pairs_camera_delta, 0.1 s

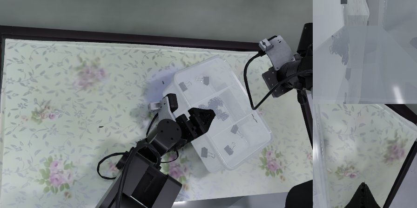R 301 -66 896, -5 -1 100, 87 -49 4, 0. L 116 43 908, 74 -35 57, 44 -39 -81, 89. Camera 872, 29 -32 -90

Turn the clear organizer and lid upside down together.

R: position x=+1 y=+6 z=+1 rotation rx=-2.3 ry=-1.4 rz=-0.9 | L: position x=+6 y=-4 z=-18 rotation rx=-1.2 ry=+0.0 rz=+0.2 grip=-41
